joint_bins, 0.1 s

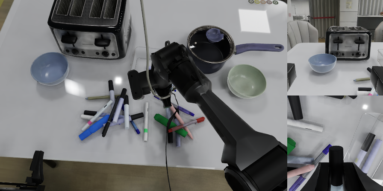R joints 33 119 -110 -4 67 -68, 408 -45 120, 21 8 -97, 94 25 23, 12. L joints -2 2 0 2 4 -3, 181 284 193, 100 -3 4, -2 -100 -5, 88. Camera 111 -14 692, 42 1 -91, 3 -100 0

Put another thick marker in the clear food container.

127 134 119 126 129 135 0 128 128 128 128 128 128 255
